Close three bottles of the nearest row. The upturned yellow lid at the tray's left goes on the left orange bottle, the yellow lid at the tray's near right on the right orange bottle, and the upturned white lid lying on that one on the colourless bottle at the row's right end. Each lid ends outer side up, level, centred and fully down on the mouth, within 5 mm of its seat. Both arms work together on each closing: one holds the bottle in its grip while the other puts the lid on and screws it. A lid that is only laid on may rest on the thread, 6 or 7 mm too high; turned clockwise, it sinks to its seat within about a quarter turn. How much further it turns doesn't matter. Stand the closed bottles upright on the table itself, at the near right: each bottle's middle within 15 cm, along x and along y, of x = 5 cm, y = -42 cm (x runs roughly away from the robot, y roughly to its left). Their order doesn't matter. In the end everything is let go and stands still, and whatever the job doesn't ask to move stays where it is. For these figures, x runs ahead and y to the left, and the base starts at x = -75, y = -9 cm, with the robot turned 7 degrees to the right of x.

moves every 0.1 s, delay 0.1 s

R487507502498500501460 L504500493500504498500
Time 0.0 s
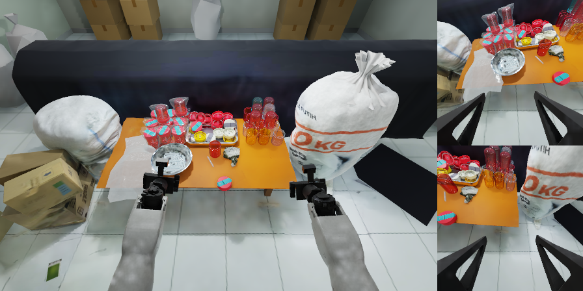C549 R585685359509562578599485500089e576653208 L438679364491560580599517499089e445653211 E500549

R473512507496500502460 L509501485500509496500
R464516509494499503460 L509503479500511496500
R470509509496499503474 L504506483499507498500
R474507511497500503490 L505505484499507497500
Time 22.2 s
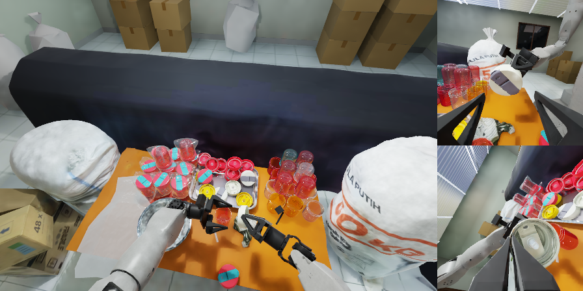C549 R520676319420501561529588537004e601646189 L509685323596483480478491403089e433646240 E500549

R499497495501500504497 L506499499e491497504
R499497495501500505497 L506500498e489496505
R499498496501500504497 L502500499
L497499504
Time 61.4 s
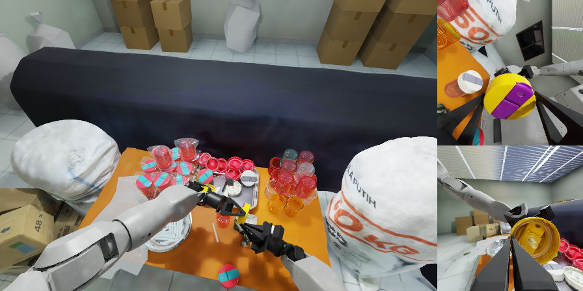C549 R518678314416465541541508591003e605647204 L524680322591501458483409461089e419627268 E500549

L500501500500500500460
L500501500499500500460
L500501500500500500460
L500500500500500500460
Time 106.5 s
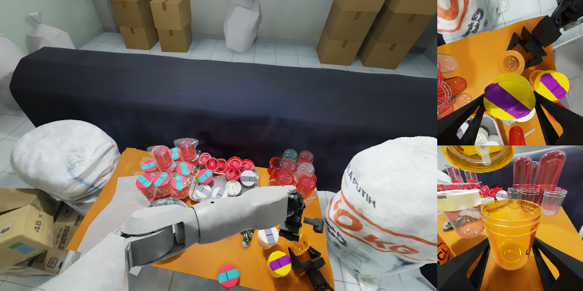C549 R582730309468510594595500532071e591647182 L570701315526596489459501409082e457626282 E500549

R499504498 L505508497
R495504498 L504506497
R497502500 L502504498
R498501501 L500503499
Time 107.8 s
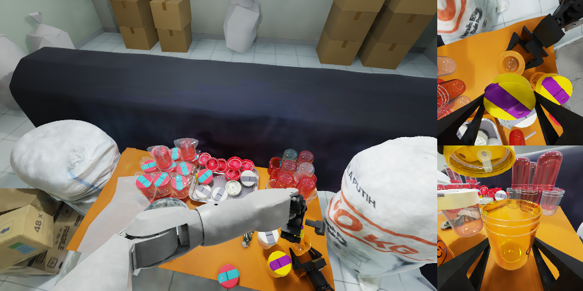C549 R583730309469509595595500531071e589648182 L572703315526596489459501409082e460627281 E500549

L522527485497501495490
L516517485497501497490
L510512491498500498490
L507511498499500498490
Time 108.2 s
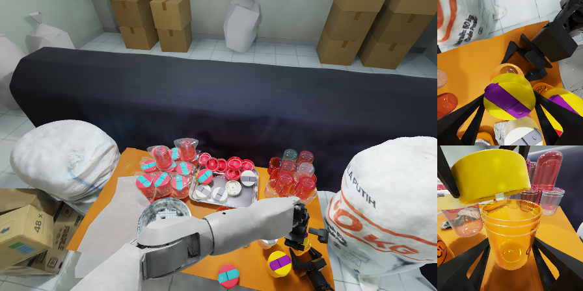C549 R583730309469509595595500531071e589648182 L579712309530594486456501410082e466630276 E500549

L505509501
L504505499
L509502495
L512500494500500501490
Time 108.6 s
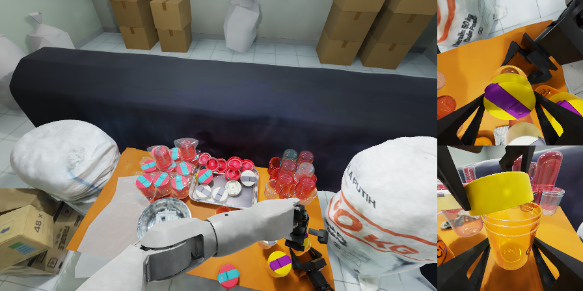C549 R583730309469509595595500531071e589648182 L580714310531594486457501410082e468631276 E500549

L511500494
L509501496503500507490
R497501499 L508503495506500514490
R497501499 L509504495509501517490
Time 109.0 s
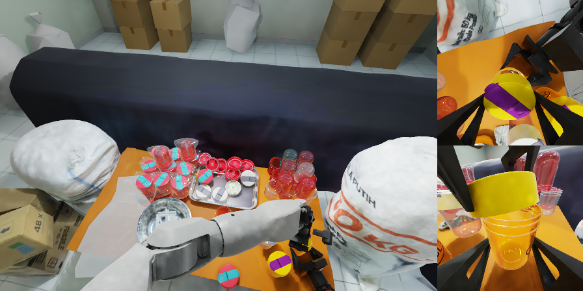C549 R584730309470509595595500530071e589648182 L582714310524596489458500409082e473630276 E500549

R497502499 L508507495509501517490
R497502498 L502510497507501513490
L501507500504500510490e521502491
L500506499501500505490e511508488
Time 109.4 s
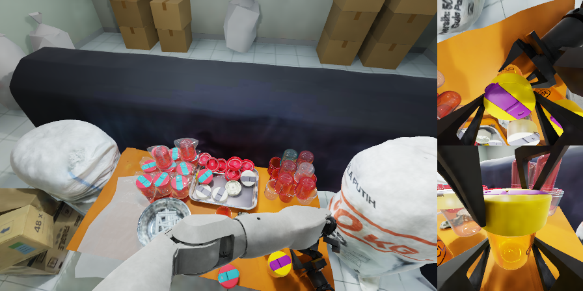C549 R583730309469509595595499531071e589648182 L584716309503600500457501410082e485626277 E500549

L499508497
L499506498
L498506499
L498506499
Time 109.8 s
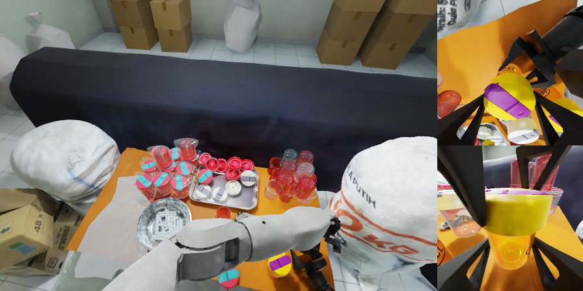C549 R584730309470509595595500530071e589648182 L584716309499600500457500410082e487627276 E500549

L499505499
L499505499
L499505499
L498505499
L498506499
L499505499
L499505499501517500490
L499505499501533500490
L498502499500540500490
L498501500500539500490e497499503
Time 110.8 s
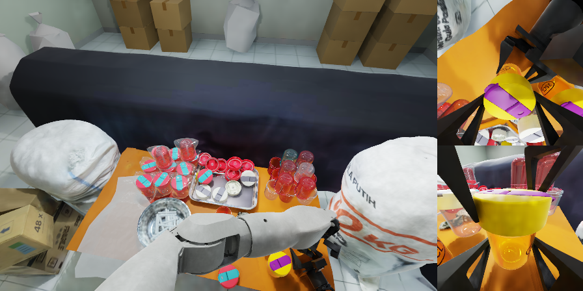C549 R584730309470509595595499531071e589648182 L584716309499600501433500426082e487624278 E500549

L499500500500539500490e497503498
R503500501 L502500499500538499490
R503500501 L502501499499538499490
R504500501 L503500500499539500490e502498502
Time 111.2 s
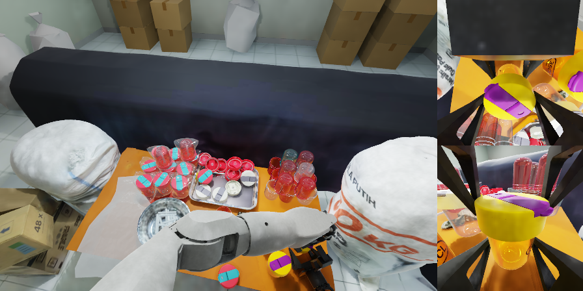C549 R582730309468509594595499532071e589648183 L583718308499600501403499474082e486623280 E500549

R504500502 L503499502500539500490e502502498
R503501501 L503503498500538500490
L502504497499538500490
L502502498499539500490e503496504
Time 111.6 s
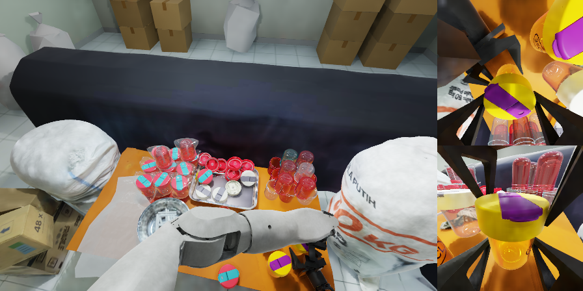C549 R583730309469509595595500531071e589648183 L583718309499600502405498531082e487622282 E500549

L503501500499522499490e501503498
L500503497499505500490
L500503498
L501503499
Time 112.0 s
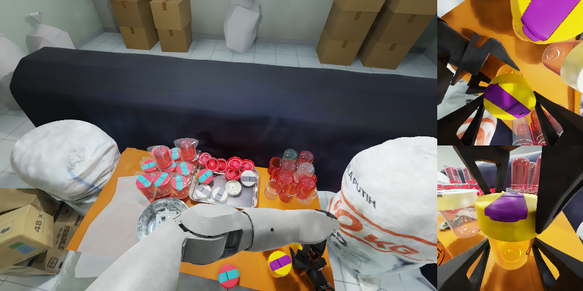C549 R583730310469509595595500531071e589648183 L583718309498600502417498556082e488620283 E500549

L500500500500500500490
hold
hold
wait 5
R500500500500501500520 L500501500500500500514
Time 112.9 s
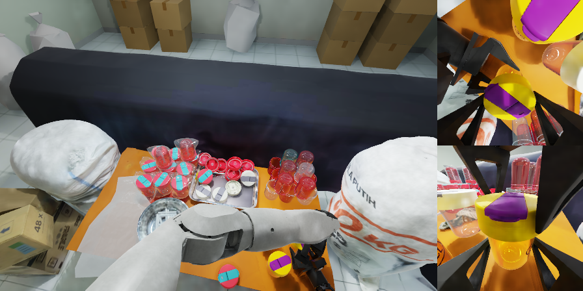C549 R583730310469509595595499531071e589648183 L583718309498600502417497556082e488620283 E500549

R500500500500501500520 L501501500500500500509
R500501499500501500518 L500501500500500500508
R503500501
R504500501
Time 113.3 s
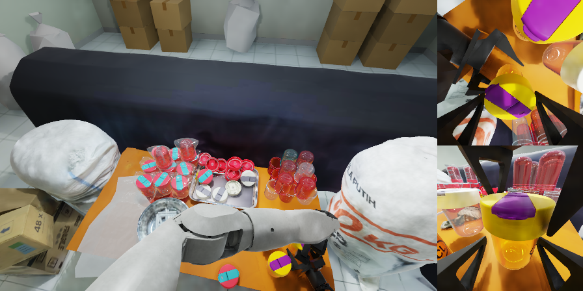C549 R582731309468510594595499532089e588648182 L583718309498600502417498556089e487620283 E500549

R503500501
hold
R506500486499500499500 L500486500
R510499471497500499500 L500471500
R511502465496500499500 L502467501e486505500
R516491460 L494465506501495499500e479510498
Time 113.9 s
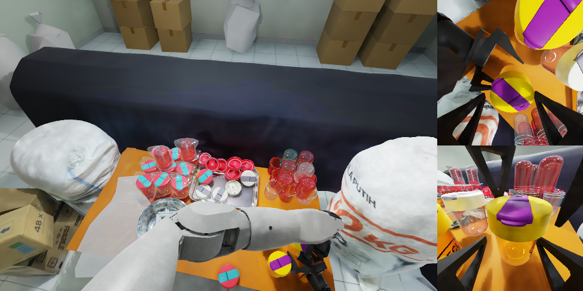C549 R582729304468510594595500532089e589646177 L584711307498600501418498557089e485620284 E500549

R517477459 L485467498499490500500
R514467466502500500500e506479457 L478481490498489500500
R511470470e503481463 L481488496499490500500
R506471477502500501500 L483490500500490500500
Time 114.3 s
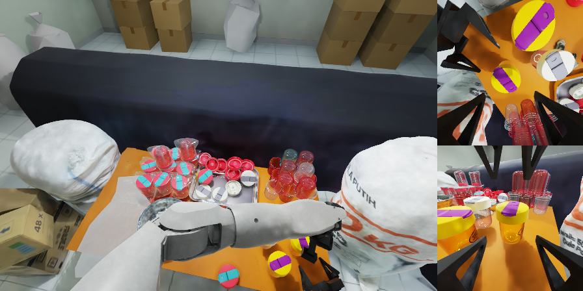C549 R589720290470511595595499531089e593639162 L579698308498600502411497546089e477622284 E500549

R500479484 L489493499500493500500e487509494
R499491492 L487491497500491499500e484509494
R501498498 L484491495499490500500
R500500502 L483491496499490500500
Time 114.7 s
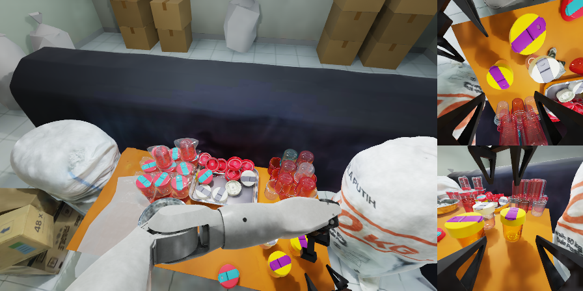C549 R589714284470510595595500531089e593634155 L575694307498600502406498534089e471624283 E500549

Re492504501 L489495501500494500500
Re490504501 L491496501500495500500
R501500502 L492495499500495500500
R497501501 L493494498499495499500e490495506
